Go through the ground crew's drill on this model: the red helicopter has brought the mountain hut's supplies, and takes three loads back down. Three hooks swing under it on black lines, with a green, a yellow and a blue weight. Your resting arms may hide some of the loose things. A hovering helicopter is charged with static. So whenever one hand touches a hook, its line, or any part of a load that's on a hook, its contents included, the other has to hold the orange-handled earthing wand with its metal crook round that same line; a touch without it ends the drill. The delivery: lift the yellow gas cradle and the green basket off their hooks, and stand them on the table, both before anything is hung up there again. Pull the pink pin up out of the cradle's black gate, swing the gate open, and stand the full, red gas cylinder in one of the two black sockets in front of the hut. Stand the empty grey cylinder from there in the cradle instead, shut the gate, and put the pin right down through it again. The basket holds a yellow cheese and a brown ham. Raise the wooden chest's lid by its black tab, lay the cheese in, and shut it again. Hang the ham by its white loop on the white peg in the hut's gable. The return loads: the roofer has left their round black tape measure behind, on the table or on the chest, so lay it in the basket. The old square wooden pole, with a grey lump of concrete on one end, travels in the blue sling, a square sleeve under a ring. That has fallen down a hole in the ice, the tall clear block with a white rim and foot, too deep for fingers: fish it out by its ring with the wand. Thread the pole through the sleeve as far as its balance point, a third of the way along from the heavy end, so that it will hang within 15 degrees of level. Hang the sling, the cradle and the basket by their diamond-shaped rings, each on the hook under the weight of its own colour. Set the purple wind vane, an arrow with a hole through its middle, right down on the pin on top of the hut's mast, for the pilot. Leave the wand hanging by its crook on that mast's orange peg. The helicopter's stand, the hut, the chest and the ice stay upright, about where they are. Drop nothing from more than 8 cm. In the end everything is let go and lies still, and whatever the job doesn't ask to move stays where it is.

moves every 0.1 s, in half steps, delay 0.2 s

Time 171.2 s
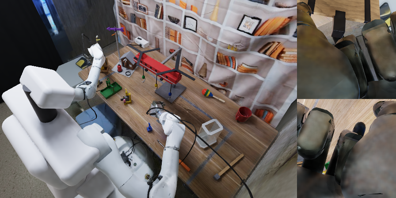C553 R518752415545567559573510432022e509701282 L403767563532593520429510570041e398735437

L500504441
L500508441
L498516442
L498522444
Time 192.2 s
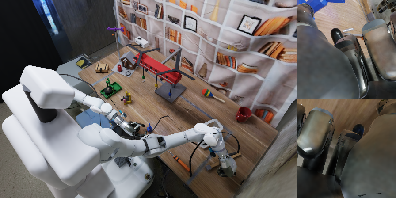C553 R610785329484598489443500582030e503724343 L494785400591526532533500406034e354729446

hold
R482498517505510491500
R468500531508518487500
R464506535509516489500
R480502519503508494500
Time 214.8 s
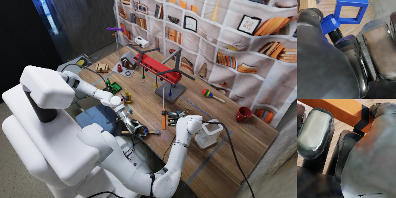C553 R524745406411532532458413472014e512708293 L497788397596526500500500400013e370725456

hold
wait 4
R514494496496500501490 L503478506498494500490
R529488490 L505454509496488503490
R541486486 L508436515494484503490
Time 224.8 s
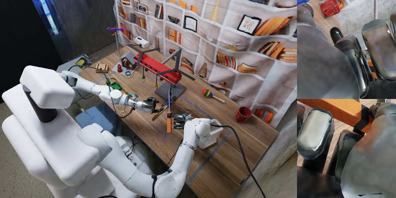C553 R531743400411533532459413474014e514699289 L517750426579523557562479424033e367724456

L450512507491512491500
L453522512493510491500
L441516512490514485500
L436532517492512489500
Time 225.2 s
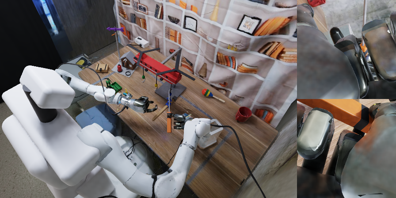C553 R531743400411533532459413474014e514699289 L508748425587518546549466420033e357721456

L436534521495510491500
L434534521495512491500
L431540526497512492500
L458530518499506496500
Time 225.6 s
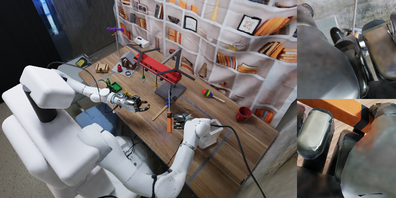C553 R531743400411533532459413474014e514699289 L495752428593511536537457418033e351720454

L460530520502504498500
L447526523501508496500
L434536531502508498500
L459526522
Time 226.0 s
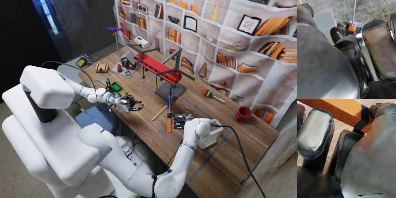C553 R531743400411533532459413474014e514699289 L485756432595507531530455416033e347719454

L461524522504504501500
L449522527506506499500
L436532537508506501500
L461524522506502501500
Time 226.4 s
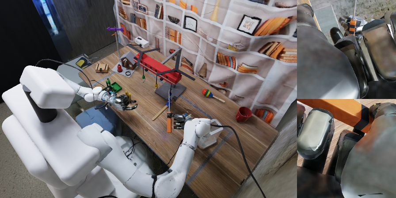C553 R531743400411533532459413474014e514699289 L475760437596505527526457414033e345717454

L461520526508502503500
L450518531511504505500
L438524545515504506500
L461516528509502505500
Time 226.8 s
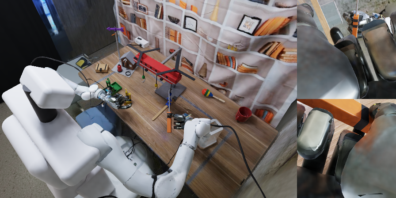C553 R531743400411533532459413474014e514699289 L466764442597505524524463411033e342714454

L466514533513502506500
L455512540517504510500
L451514551522502511500
L472506534513500506500
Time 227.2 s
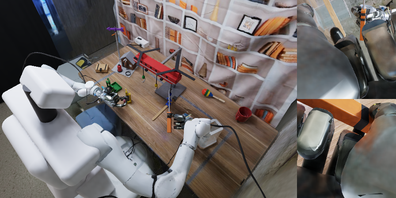C553 R531743400411533532459413474014e514699289 L457768448597508522524472407033e340710456

L484502530513500508500
L487502534516502510500
L487498540516500510500
L490498530513502508500
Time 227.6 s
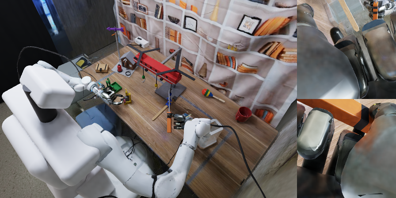C553 R531743400411533532459413474014e514699289 L452769455597512523524484404033e337704457

L495498519509502505500
L500498516508500503500
L502500516509500505500
L502498518509500505500
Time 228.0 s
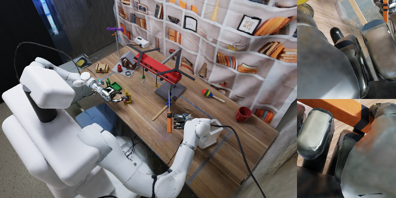C553 R531743400411533532459413474014e514699289 L450770460596515523524492403033e336699459

L504498518509500505500
L504498518509500505500
L504498518507502505500
L502496512
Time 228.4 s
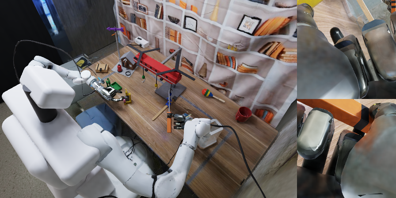C553 R531743400411533532459413474014e514699289 L451770462596517524524498403033e336697459

L501496506
L501498504
hold
hold
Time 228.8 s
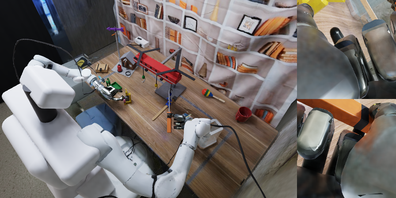C553 R531743400411533532459413474014e515700290 L451770463596518523524499403033e336697460

R498496518 L519502507
R497490537 L536506511
R479496535 L540504513
R463506523 L534502511
R453516509 L525502509
R451522499e488506484 L519502507
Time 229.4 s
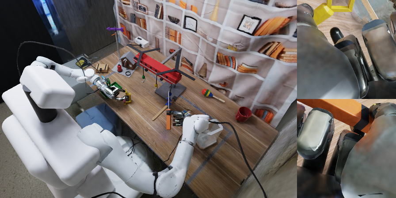C553 R528743406411533532458413474014e515701292 L458771465596518523524499403033e339700461

R441510500505494505491e487506482 L511502505502500500465
R434498505511490509491 L505500503502500500465
R433480511516488514491 L500500502500500500489
R433470513516488516491 L500500502500500500489
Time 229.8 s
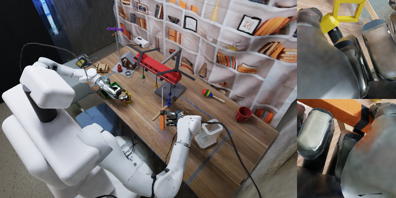C553 R518744407409529530462413469014e513704290 L460772465596518523524500403014e341702461

R451474511512490511491 L500500502500500500489
R452474519507494509491
R446470530503498510491
R449472529503498508491
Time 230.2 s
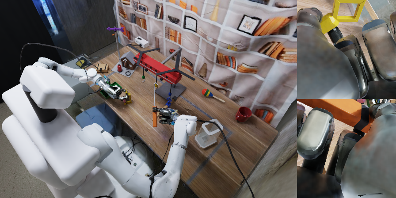C553 R506739410405518527472413460014e511707291 L460772466596518523524500403014e341702461

R463488539496502503491e514504530
R472502546488506504491e520502544
R474504546488504502491
R482500533494502501491
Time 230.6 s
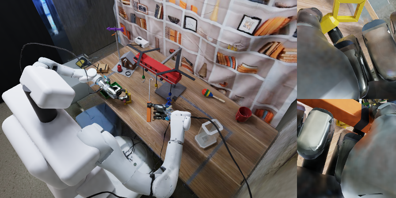C553 R500737417405516528474410464014e512710296 L460772466596518523523500403014e341702461

R496498527494504501491 L500492502
R506502525490508501491e518486528 L500484502
R506498525490508501491e522480525 L502480500
R515502518490506497491 L502482498
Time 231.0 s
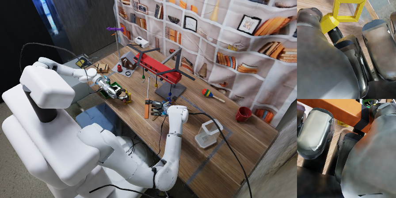C553 R497738423406516531475408470014e514711303 L460771466596518523524500403014e341701461

R508500511494504499491 L502488500
R499496506 L502486500
Re511476490 L502482500
Re514470488 L502478500
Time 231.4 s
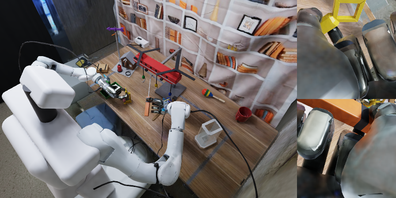C553 R499738425407518533473407475014e517708306 L460769466596518523523500403014e340699461

R506506499 L504480499
L504484499
L502490500
Re507484495 L502494502
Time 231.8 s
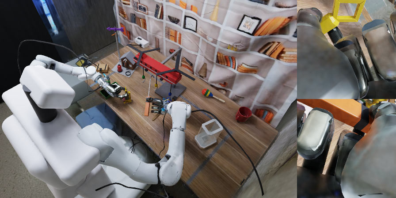C553 R499738425407518533473407475014e518705305 L460766466596518523523500403014e339697461

Re507484495 L502496500
R504502499 L502496500
L502496500
L502496500
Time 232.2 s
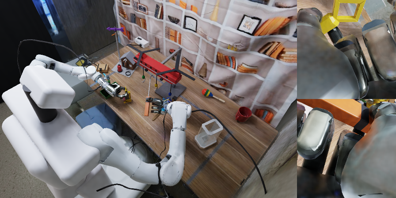C553 R499738425407518533473407475014e519703304 L460766466596518523523500403014e339697461

L502496500
L502496500
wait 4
R516496496 L518498483496498499490
R531492494502500498491 L534496467490496497490
R539492491 L548494451486494498490
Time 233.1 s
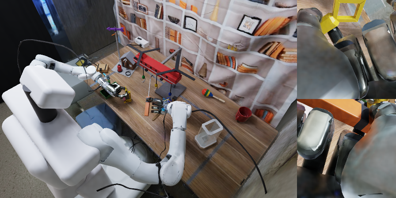C553 R500738425407518533473407475014e519702304 L461765466595518524525499403014e339698461

R535494487e513454480 L553498448484492498490
R521498489e512456484 L537498459490496499490
R513508478 L539500462490496499490
R500512470 L551500463488492502490
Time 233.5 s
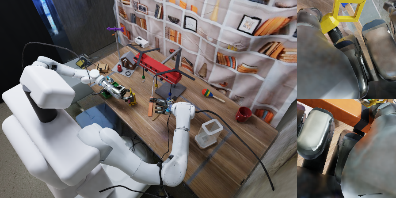C553 R507736423408519533472408474014e521697301 L471764457595518527529490405014e341701461

R496512474 L541496464490494499490
R494506489 L544492468494490501490
R495500497 L556494470494484503490
L544490468494490501490e509526491
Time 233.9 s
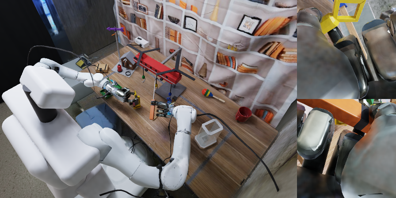C553 R507738419408519533472407475014e520694297 L480764453592521533537485408014e343704461

L545486474500486502490e507524491
L557486486507476505490
Re504488497 L545482478504484501490
Re504488497 L542478482506488499490
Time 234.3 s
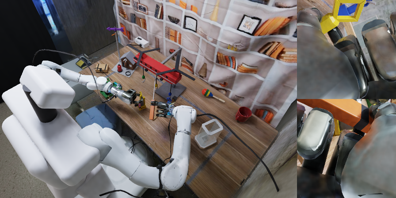C553 R507738419408519533472408475014e520693297 L490762450586523546550487414014e345708460

L544484496510484503490
L543478492510484501490
L531482490508490499490
L525488492506494501490
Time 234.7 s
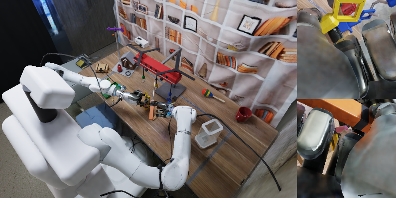C553 R506738419408519533472407475014e521692296 L499759449580521557559493420014e349711460

L522494497504494501490
L522490495504494499490
L517494494
L515494494502496502490
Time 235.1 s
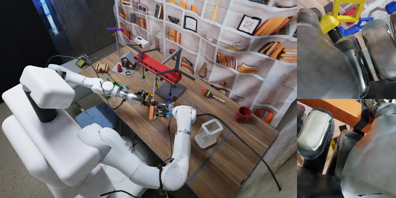C553 R506738419408519533472407475014e521692296 L503757449576519562564496423014e353714460

L514496498504496501490
L516494496504496499490
L512496496
L507498495
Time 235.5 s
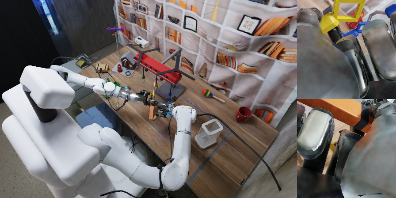C553 R506738419408519533472407475014e521692296 L506756449574518565566498425014e355716459

L503500495
hold
hold
hold
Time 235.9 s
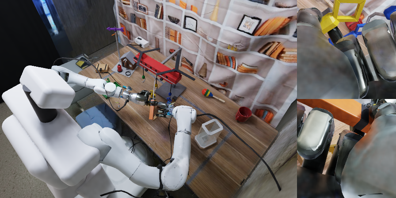C553 R506738419408519533472407475014e521692296 L507756448574518565566498425014e357717459

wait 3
L507498509
L517496518
L521496523
L522496525
L519506522
L515512518
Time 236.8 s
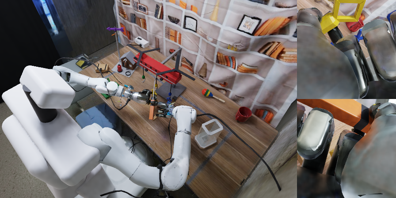C553 R506738419408519533472407475014e521692296 L510756452574518565566498425014e359717460

L510510511
L507510507
L507510505
L507512507
